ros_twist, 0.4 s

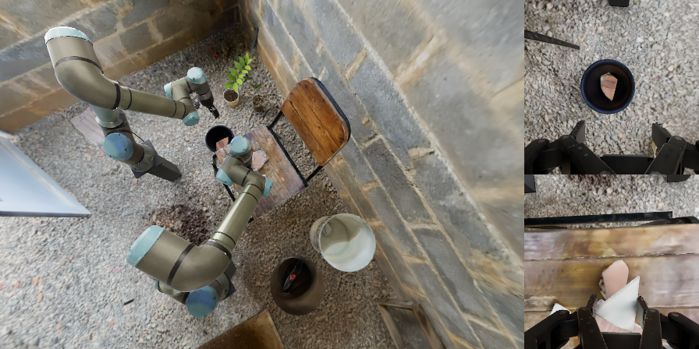R 458 36 489, 0 0 -100, 9 100 0, 53. L 464 429 419, -3 -7 -100, -9 99 -7, 86. Camera 387 -241 1620, 10 16 -98, 84 -54 -1

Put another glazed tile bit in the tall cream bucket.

right_twist: {linear: {x: 0.048, y: -0.057, z: -0.002}, angular: {x: 0.00, y: 0.00, z: -0.04}}
right_gripper: {position: 0.039}
left_twist: {linear: {x: 0.000, y: 0.000, z: 0.000}, angular: {x: 0.00, y: 0.00, z: 0.00}}
left_gripper: {position: 0.087}
